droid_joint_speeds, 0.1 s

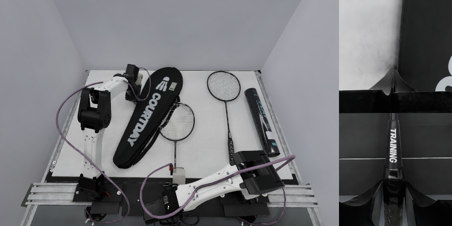R joints 102 101 64 -59 23 107, -41 -18 41, 40 0 -92, 1 -100 1, 26. L joints -13 131 102 -37 -3 -4, 495 205 22, 42 -2 -91, -14 -99 -4, 0. Camera -163 -7 854, 57 1 -82, 1 -100 -1

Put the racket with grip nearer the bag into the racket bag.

[-0.16, 0.22, 0.27, -0.01, 0.02, -0.13, 1.00, -0.01, 0.01, 0.03, -0.03, 0.01, -0.01, 1.00]
